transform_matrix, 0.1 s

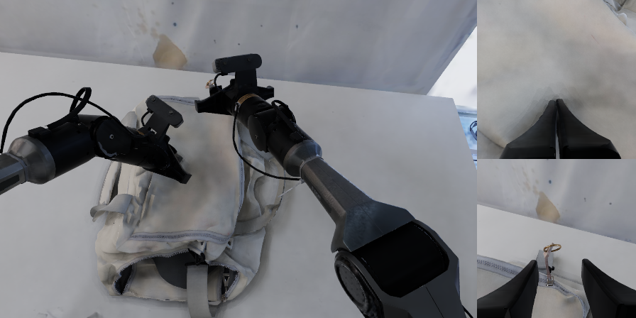R 550 72 178, 75 51 -42, 51 -85 -12, 44. L 391 149 121, 42 -25 -87, -53 -85 -1, 0. Camera 83 -32 640, 53 8 -84, 15 -99 0
right matrix: 0.422 0.509 0.750 0.550 0.128 -0.853 0.507 0.072 0.898 -0.117 -0.425 0.178; gripper: 0.044
left matrix: 0.737 -0.529 0.421 0.391 -0.464 -0.849 -0.254 0.149 0.491 -0.008 -0.871 0.121; gripper: 0.000

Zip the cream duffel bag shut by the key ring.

right matrix: 0.416 0.515 0.749 0.548 0.126 -0.849 0.514 0.078 0.900 -0.119 -0.418 0.177
left matrix: 0.753 -0.528 0.392 0.387 -0.468 -0.849 -0.244 0.151 0.462 0.000 -0.887 0.112
